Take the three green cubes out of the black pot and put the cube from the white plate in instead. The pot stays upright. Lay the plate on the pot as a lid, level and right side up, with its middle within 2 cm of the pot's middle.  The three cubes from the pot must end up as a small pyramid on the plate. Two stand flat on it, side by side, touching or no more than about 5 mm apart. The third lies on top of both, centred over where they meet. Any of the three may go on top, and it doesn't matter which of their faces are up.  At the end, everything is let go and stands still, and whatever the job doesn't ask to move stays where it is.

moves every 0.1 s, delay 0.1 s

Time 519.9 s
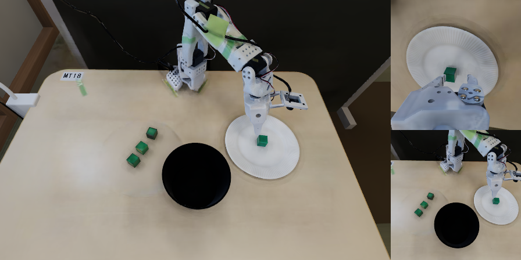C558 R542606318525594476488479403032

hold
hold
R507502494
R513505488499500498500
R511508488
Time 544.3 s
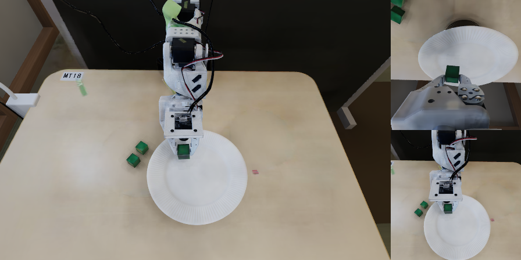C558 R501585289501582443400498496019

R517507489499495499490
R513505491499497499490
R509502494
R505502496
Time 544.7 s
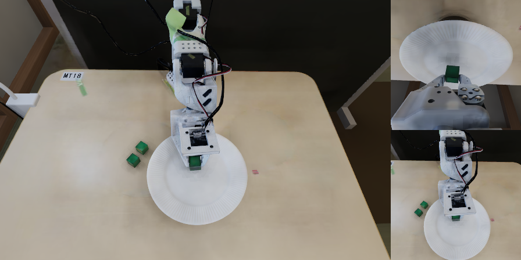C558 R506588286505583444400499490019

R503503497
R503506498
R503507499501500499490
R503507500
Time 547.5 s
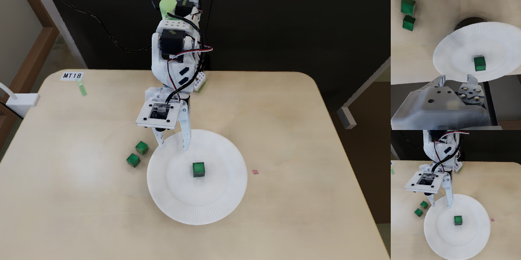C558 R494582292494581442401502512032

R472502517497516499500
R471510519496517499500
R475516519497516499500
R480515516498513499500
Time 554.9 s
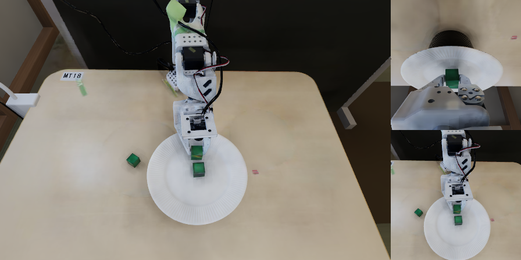C558 R506590293506581442400502492018

hold
R501501498
R500503496499499501490
R500504496
R500504497
R500504498
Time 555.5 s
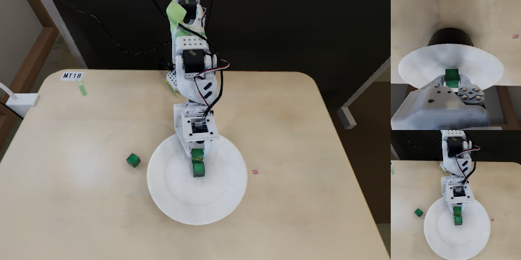C558 R507591291506580441400501491018

R500502498
R500501499500500500516
R500501499501500500516
R496500500501502500513
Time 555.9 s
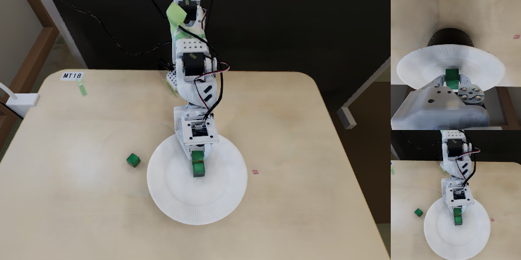C558 R507591291506581441400501491024

R492499502502503500500
R493487505501503500500
R495474506
R483471504499509498500
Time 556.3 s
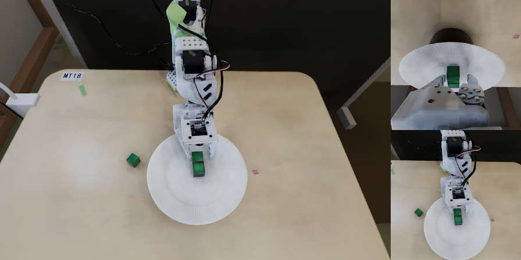C558 R506589291506582443400501492032

R471473503499517497500
R464483504500521496500
R464488505500521497500
R464498507501520497500
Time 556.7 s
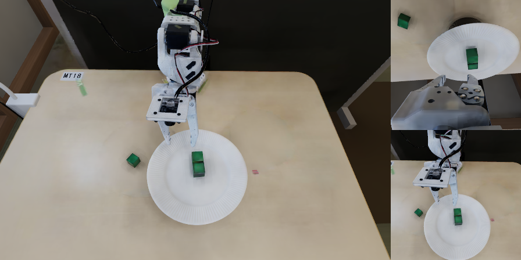C558 R496580292496581442401503510032

R464504508499520497500
R468515510499519497500
R471523511499517498500
R478522510500513498500
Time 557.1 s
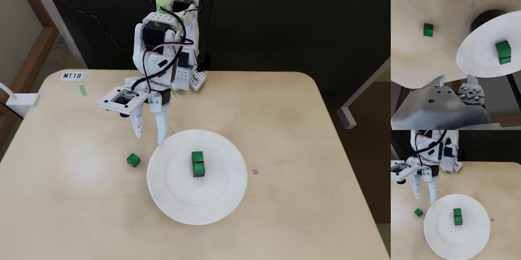C558 R483583295484581443406506534032

R481524511501512497500
R482529511501512497500
R483530511501512497500
R488520509501509498500
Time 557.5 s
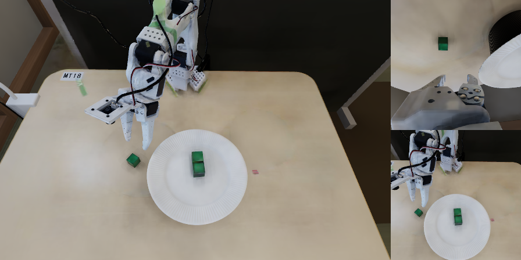C558 R475593298477581445413508548032

R492518507501506498500
R494518505500505499500
R496519506502504498500
R496517505502504498500
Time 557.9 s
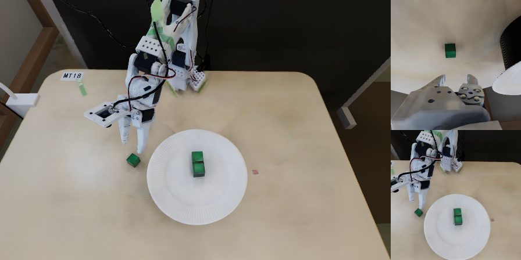C558 R472598299474580445415509553032

R497514505501504498500
R498510505502503498500
R499508504502502498500
R498509503
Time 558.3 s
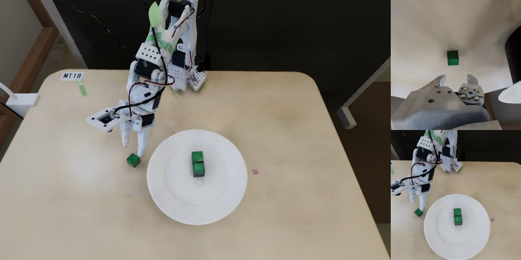C558 R472602300474580446416509554032

R498510503
R499511504
R499510505
R499507504
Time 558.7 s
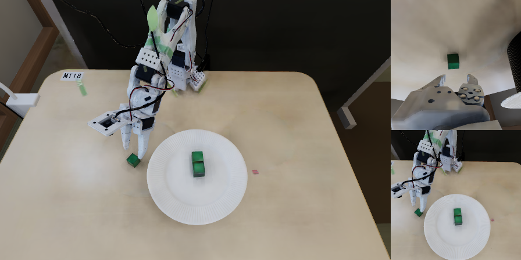C558 R471605300474580446416509554032

R499505504
R499503503
R499503503
R499503504
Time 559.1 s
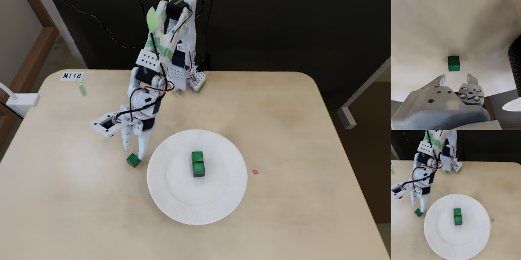C558 R471605300474580446416509554032

R499503504
R499502502
hold
hold
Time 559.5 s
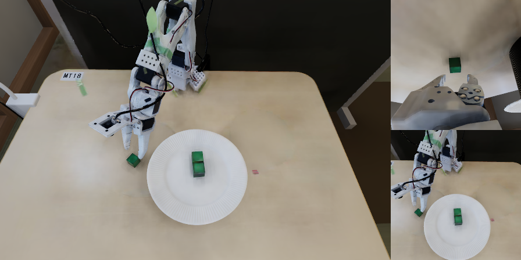C558 R471606300474581447417509555032

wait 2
R499508499
R498516497
R499515494499500500500
R500511491498499500500
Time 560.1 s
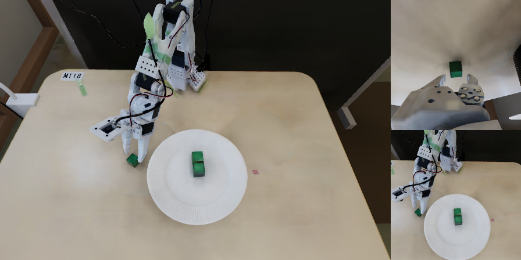C558 R471610299473581447418509556032

R500505493
R501503497
R500498496498499501467
R500498497499499501467
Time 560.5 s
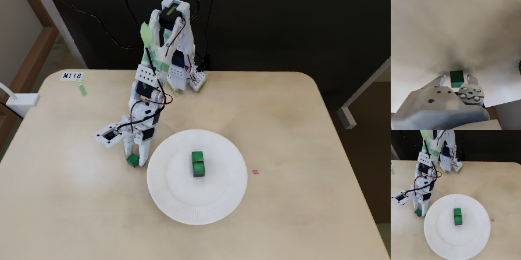C558 R470614299474582448418509556027

R500497497499499501478
R500498497499499501482
R500498498499500500482
R500499499500500500482
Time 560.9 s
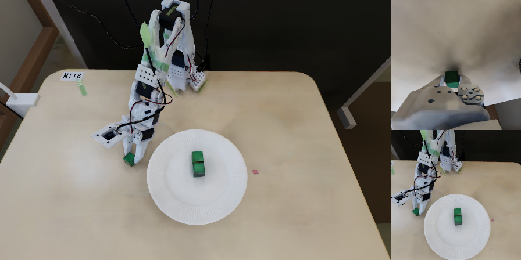C558 R470613299474581448418510556019

R502486499500498501490
R504472499500497501490
R511458493499493502490
R517451489499488503490
